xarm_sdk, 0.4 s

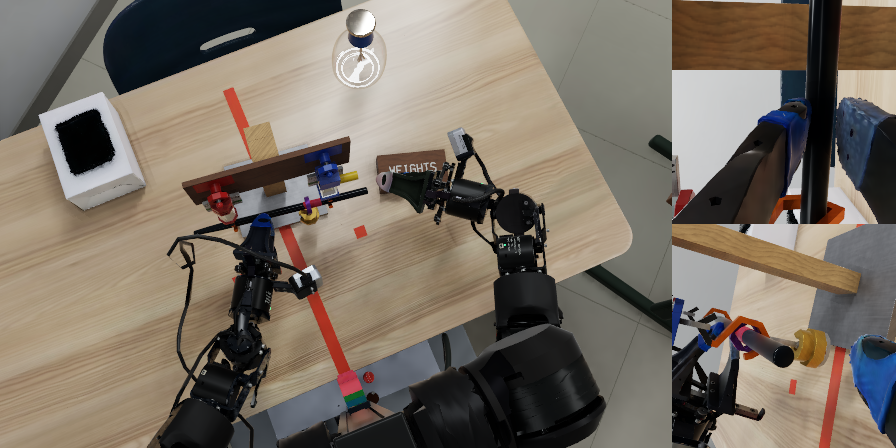R 324 -169 141, 65 73 -19, 16 -38 -91, 70. L 341 23 118, 86 -48 -16, -18 2 -98, 11. Camera 76 21 1105, 21 -9 -97, -39 -92 0
right.set_servo_cartesian([324.0, -169.3, 141.0, -101.8, -21.7, -37.1])
right.set_gripper_position(654)
left.set_servo_cartesian([341.1, 23.0, 118.1, -99.5, -3.8, -118.3])
left.set_gripper_position(104)

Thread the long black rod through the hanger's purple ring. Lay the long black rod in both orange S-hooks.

right.set_servo_cartesian([323.9, -169.3, 140.9, -101.8, -21.7, -37.2])
left.set_servo_cartesian([341.2, 23.0, 105.5, -99.7, -3.8, -118.2])
left.set_gripper_position(0)
